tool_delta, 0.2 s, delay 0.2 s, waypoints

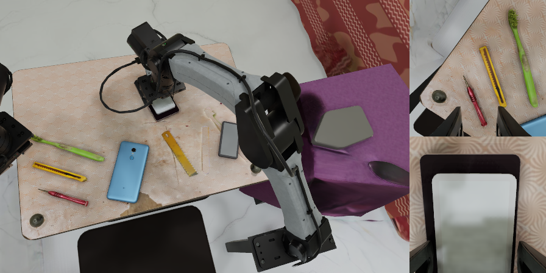R -33 704 402, -12 97 20, 87 1 50, 68. L -295 575 169, -12 99 7, 57 1 82, 29. Camera 728, 13 92 37, 99 -14 0

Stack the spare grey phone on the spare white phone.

R514500442501500500508 L500500500500500500501
